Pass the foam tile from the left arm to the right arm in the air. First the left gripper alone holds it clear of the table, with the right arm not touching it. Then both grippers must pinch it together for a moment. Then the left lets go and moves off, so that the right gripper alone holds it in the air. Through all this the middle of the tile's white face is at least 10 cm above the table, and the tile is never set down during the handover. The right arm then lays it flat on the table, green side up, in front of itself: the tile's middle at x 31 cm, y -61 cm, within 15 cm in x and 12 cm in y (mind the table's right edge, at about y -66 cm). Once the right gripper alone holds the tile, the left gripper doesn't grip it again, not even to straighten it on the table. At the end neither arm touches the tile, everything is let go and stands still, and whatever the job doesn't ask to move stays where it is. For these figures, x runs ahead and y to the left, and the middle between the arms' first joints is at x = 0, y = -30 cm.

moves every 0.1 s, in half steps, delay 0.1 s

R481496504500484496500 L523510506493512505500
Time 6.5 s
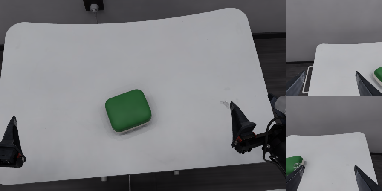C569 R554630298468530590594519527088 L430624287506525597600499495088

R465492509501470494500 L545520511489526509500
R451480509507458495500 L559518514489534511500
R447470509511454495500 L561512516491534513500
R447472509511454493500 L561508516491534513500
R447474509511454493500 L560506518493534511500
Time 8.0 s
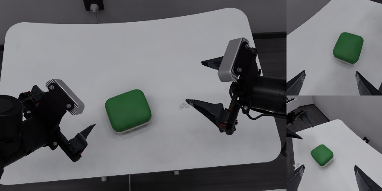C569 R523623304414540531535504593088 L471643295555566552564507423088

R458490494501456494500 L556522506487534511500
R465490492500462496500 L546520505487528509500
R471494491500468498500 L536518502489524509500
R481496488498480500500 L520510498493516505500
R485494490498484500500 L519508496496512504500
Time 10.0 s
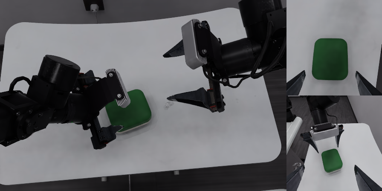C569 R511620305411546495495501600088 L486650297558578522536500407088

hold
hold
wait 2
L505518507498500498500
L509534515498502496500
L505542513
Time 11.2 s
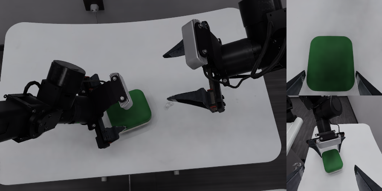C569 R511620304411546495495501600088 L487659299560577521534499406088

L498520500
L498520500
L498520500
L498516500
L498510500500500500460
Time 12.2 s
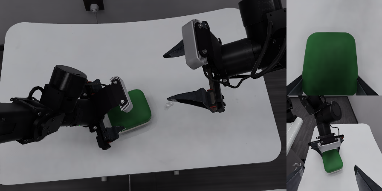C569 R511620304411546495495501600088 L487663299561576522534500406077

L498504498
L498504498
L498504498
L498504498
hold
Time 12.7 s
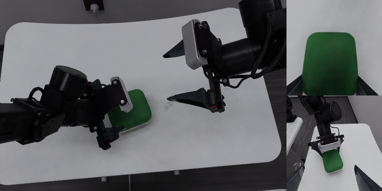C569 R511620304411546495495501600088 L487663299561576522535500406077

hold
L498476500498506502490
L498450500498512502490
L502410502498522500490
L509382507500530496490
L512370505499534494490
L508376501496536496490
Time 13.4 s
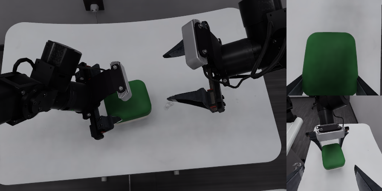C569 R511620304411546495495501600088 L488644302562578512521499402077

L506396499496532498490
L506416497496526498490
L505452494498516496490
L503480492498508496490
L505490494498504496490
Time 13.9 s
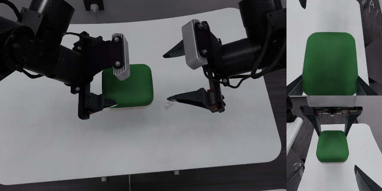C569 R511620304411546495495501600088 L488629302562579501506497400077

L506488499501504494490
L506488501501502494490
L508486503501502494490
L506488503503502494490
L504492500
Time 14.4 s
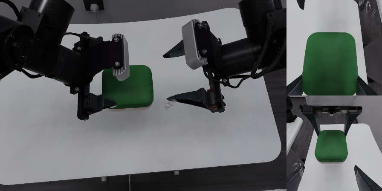C569 R511620304411546495495501600088 L488628302563578500505497400077

hold
hold
hold
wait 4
R482516500498500504500
R466526499497498506500
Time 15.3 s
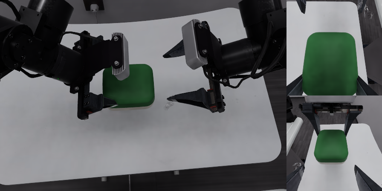C569 R510621304411545495495501600088 L489628302564577501504497400077

R466526501497498506500
R470516503
R472512501
R474510501
R479512504
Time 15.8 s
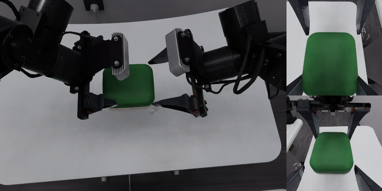C569 R503625303409542492493502600088 L489628302564577501504497400077

R485512505
R485512505
R486512503
R486512503
R488510503
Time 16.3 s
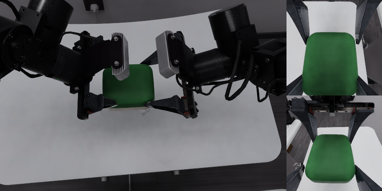C569 R500627303409542493493502600088 L489628302564577501504497400077

R494508501498502498460
R498508502498502498460
R498506502498502498460
R498506502498502498460
R500506500498502498460
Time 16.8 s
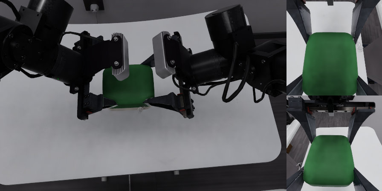C569 R499627304409542493494502600076 L489628302564577500504497400077

R500506500
R500506502
R500504502
R500504502
R500504502
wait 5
L502498500500500498514
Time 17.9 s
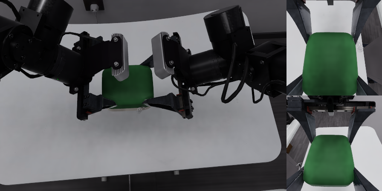C569 R498628304410542493494502600076 L488628302563577500504497400077

L502498500500500498511
L502498500500500498509
R498492496506494505490 L497504494
R498488496505494507490 L492508495495500506500
R498490496503494506490 L492508495495500506500
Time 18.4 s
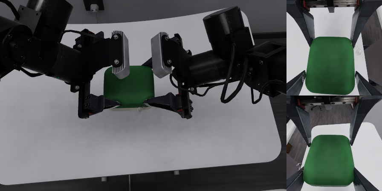C569 R499629304411545495496504600076 L489627303565576501504498400087

R498490496504496504490 L474486497
R498492498 L456464498
R500496500 L450450497
R530498503500502502490 L454444495
R560500504500504500490 L455446491
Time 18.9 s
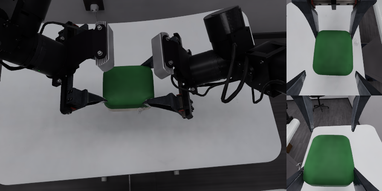C569 R500628304410543494495503600076 L481619303564577501505497400087

R576502504500504500490 L453446491
R549504497 L469464493
R549506495498506500490 L489486493
R561506498498512498490 L501498494
R576508504498518498490
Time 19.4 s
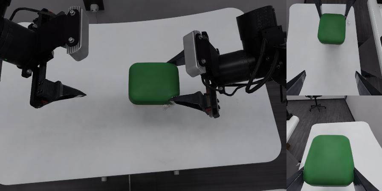C569 R516628306410543501502502600076 L475612302563577501505497400087

R548506499498512500490
R546510499498510500490
R560512502498512500490
R574516503496518498490
R547510497496510500490
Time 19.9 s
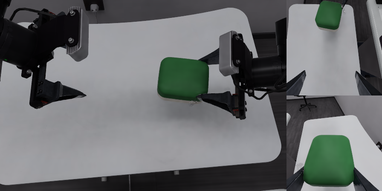C569 R531631308412545514516501599076 L475611302564577500504496400087

R545512496498510500490
R556520500498514500490
R570526503498518500490
R544518498498510500490
R538524498496510502490
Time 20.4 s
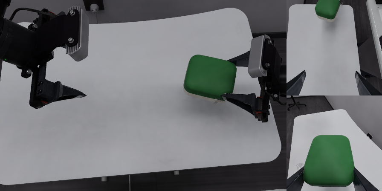C569 R544635310414546525527500596076 L475611302564577500504496400087

R548534499496514502490
R562544502496518500490
R540526500498510500490
R532534501500510500490
R536550500498514500490
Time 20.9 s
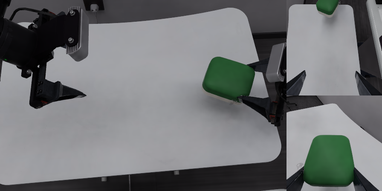C569 R555642311418546533538500593076 L475611302564577500504496400087

R542560502498516500490
R528540503498510500490
R514536499
R508540497
R507540495
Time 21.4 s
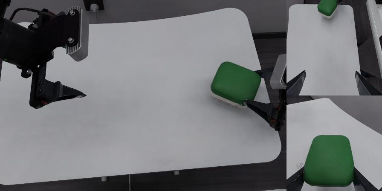C569 R562653312421547539545500590076 L475611302564577500504496400087

R504532496
R502526496
R500520496
R501518494
R501518494
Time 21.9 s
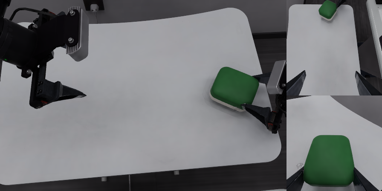C569 R563658312421547540544499590076 L475611302564577500504496400087

R501518494
R500518496
R498512496
R498504496
R497502494
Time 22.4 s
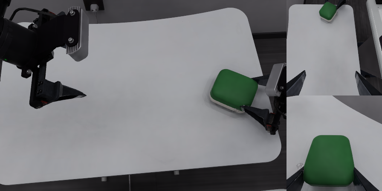C569 R563661313421547540544499590076 L475611302564577500504496400087

R497502494
R497502492
R497502492
R497502494
R496502496
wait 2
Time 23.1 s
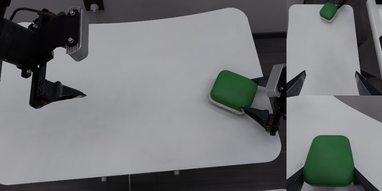C569 R563661312421547539544500590076 L475611302564577500504496400087

hold
hold
R500500500500500500514
R500500500500500500513
R500500500500500500511
hold
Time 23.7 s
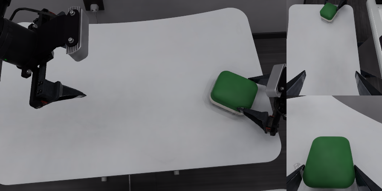C569 R563661312420546539544501590087 L475611302564577500504496400087

hold
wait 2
R504474498
R506446497
R532420485
R553414471
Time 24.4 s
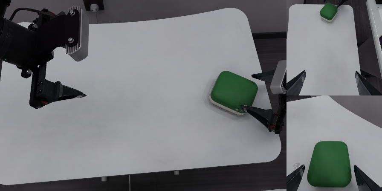C569 R565652312421546540545499589087 L475611302564577500504496400087

R537446472
R506480481
R497498492
hold
hold
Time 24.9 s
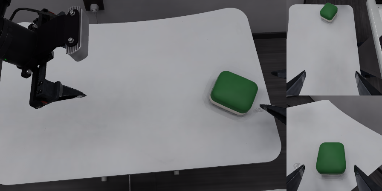C569 R570645308420546539545501589087 L475611302564577500504496400087

hold
hold
hold
hold
hold
hold
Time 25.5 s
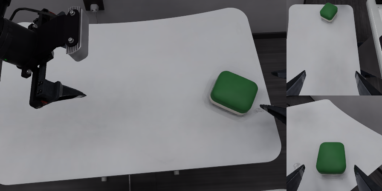C569 R570645308421546539544501590087 L475611302564577500504496400087

hold
hold
hold
hold
hold
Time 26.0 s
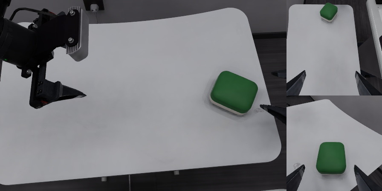C569 R570645308421546539544501590087 L475611302564577500504496400087

hold
hold
hold
hold
hold
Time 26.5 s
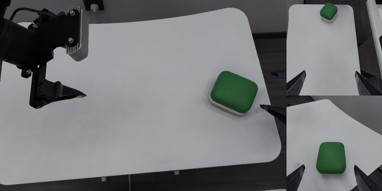C569 R570645308421546539544501590087 L475611302564577500504496400087

done
